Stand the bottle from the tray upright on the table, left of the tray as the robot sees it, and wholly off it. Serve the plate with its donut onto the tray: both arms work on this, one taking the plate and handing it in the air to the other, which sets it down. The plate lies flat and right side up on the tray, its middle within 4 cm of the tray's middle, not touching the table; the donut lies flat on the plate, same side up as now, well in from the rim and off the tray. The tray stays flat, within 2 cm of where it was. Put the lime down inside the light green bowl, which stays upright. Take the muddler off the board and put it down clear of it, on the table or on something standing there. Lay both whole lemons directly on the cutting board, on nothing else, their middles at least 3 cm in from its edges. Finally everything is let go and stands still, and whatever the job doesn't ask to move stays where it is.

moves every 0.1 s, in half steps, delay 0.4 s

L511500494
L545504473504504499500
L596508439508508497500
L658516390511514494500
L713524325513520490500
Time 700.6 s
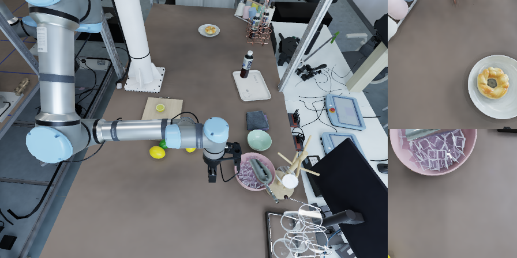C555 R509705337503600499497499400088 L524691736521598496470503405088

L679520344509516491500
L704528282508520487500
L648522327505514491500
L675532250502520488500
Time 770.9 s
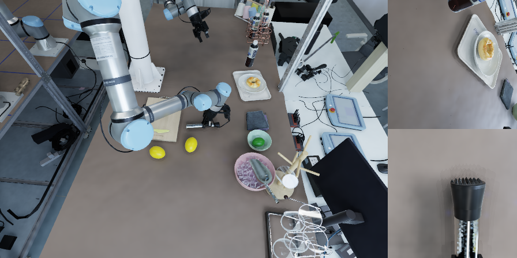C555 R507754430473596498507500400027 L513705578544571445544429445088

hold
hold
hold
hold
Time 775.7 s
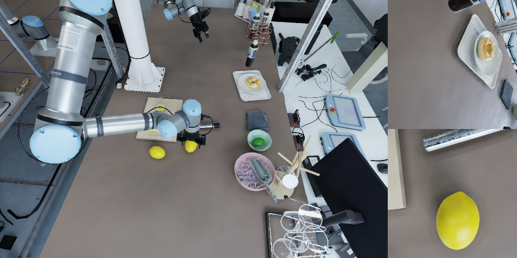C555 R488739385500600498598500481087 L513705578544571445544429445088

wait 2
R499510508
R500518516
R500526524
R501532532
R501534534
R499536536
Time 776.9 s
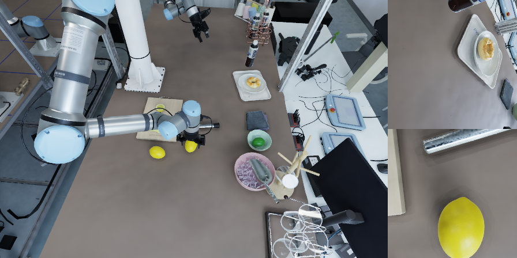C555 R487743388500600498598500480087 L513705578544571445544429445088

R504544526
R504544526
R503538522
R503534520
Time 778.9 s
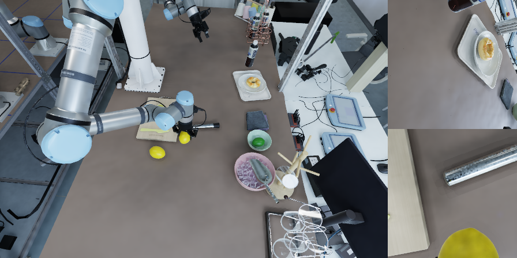C555 R478741403499600498596500471063 L513705578544571445544429445088

R491492509
R497496505
hold
hold
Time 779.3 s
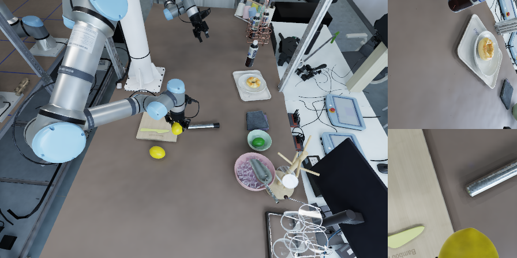C555 R469733410499600498592500462063 L513705578544571445544429445088

R504504497
R504504497
R504504497
R504502497
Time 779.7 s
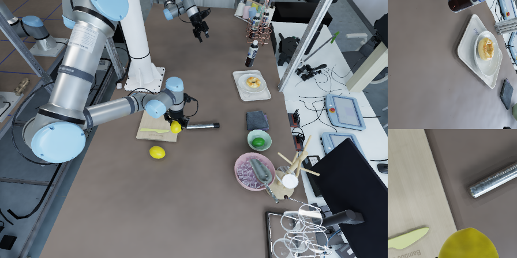C555 R468732412499600498592500461063 L513705578544571445544429445088

hold
hold
hold
hold
hold
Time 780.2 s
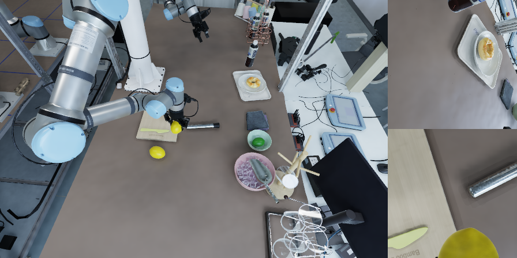C555 R469732411499600498592500462063 L513705578544571445544429445088

R493504507
R479514523498504500490
R456530547496508501490
R430546575494512501490
R401558599494518499490
R374566620494520499490
R352566633498524498490
R334560638500524498490
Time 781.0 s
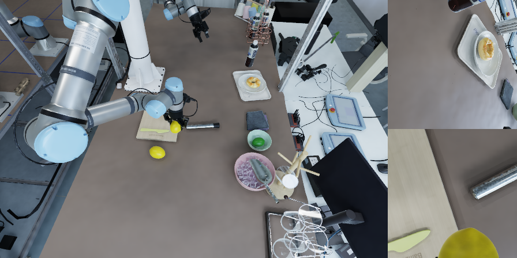C555 R467734414499600497592500460063 L513705578544571445544429445088

R328550635504526497490
R334536622506524499490
R351524603506522499490
R386514575506516499490
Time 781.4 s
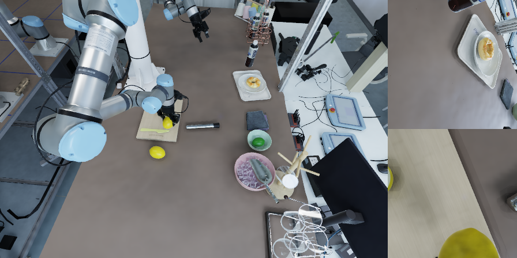C555 R453742427499600495588499453063 L513705578544571445544429445088

R422508550504510499490
R454504529502506500490
R476502514
R489500508
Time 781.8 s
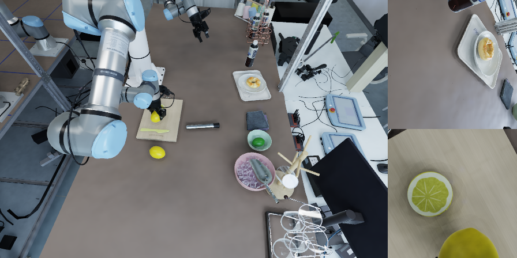C555 R434747442499600496583499444063 L513705578544571445544429445088

R494500503
hold
hold
hold
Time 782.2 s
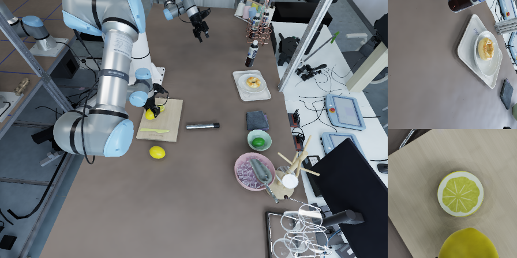C555 R427748446499600498581499441063 L513705578544571445544429445088

hold
hold
R500508500
R500516500
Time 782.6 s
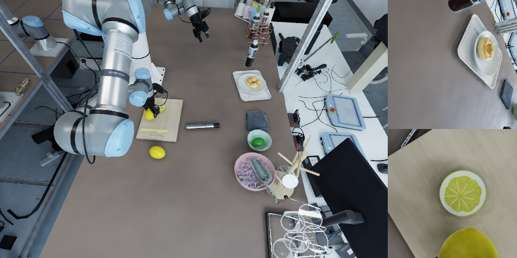C555 R426748447499600498581499441063 L513705578544571445544429445088

R500516500500500500514
R500514498500500500514
R500508498500500500514
R500506498500500500514
R500504498500500500514
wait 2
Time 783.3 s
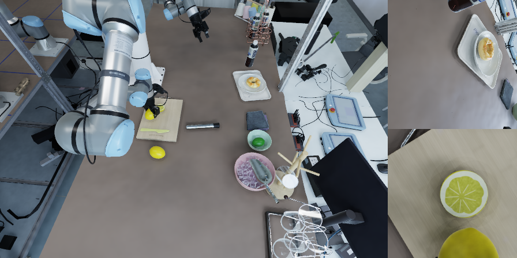C555 R426749447499600498581499441063 L513705578544571445544429445088

hold
hold
hold
hold
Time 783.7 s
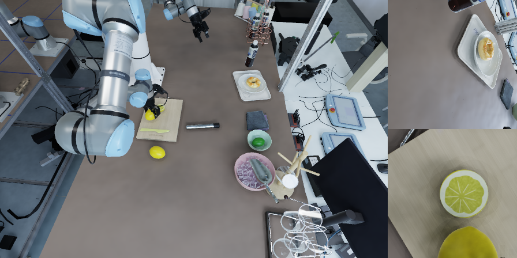C555 R426750447499600498581500441077 L513705578544571445544429445088

hold
R502454498
R500410498500502502500
R497394478499516504500
R494394458497532508500
R491410441496544511504
R490424429496554511500
R489434423496558513507
R488438421496560513507
R488440421496560513507
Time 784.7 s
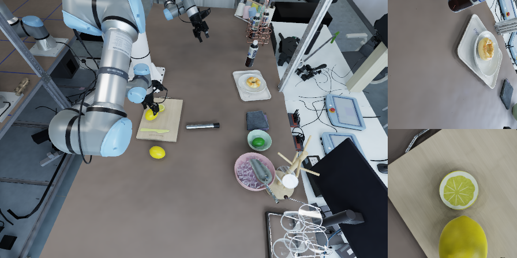C555 R426739445497600497577501437077 L513705578544571445544429445088

R486442421494562513505
R486442421494562513505
R486442419494562513500
R489456439496546511500
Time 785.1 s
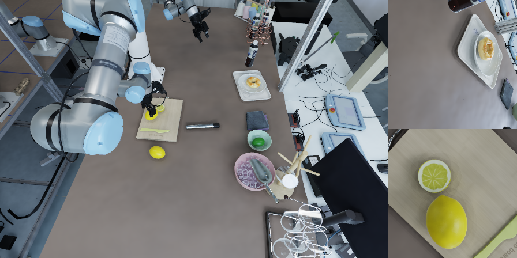C555 R424731436491600497561503421082 L513705578544571445544429445088

R494468458497532507500
R497482476499518504500
R498490488500510502500
R499494496
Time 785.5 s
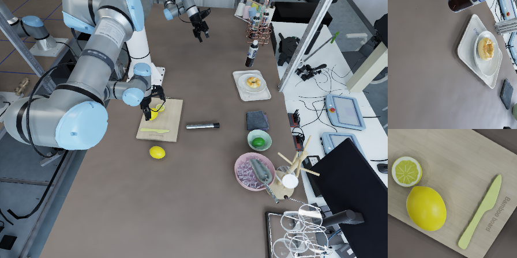C555 R423724426485599497538503408086 L513705578544571445544429445088

R500496498
hold
hold
hold
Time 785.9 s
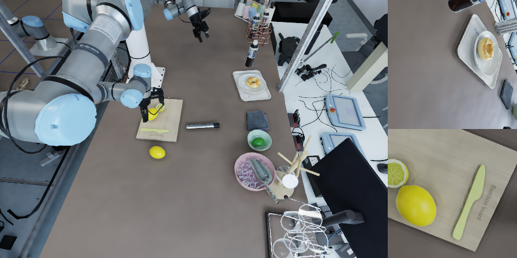C555 R422722422483598498529503404087 L513705578544571445544429445088

R504508489498502500500
R517526461494510503500
R530550419491524505500
R546572376489540510500
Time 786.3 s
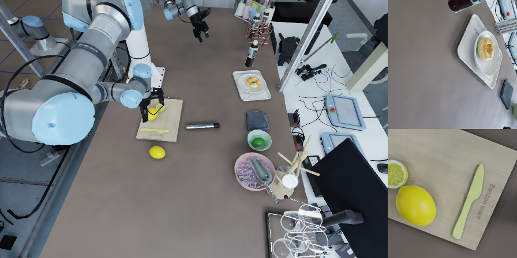C555 R422721422482598499527504404087 L513705578544571445544429445088

R560584342490554512500
R567586322494564513500
R567578322498566514500
R559562340502562512500
R546544376503550510500
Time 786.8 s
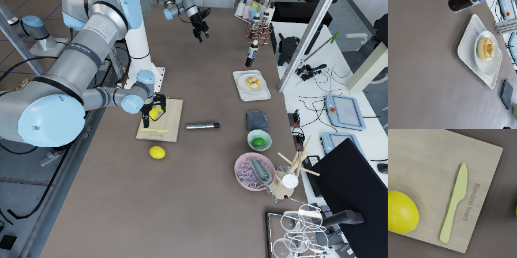C555 R425726413480598497519501402087 L513705578544571445544429445088

R532528418503534506500
R520516455503520504500
R511508478502510502500
R507504491
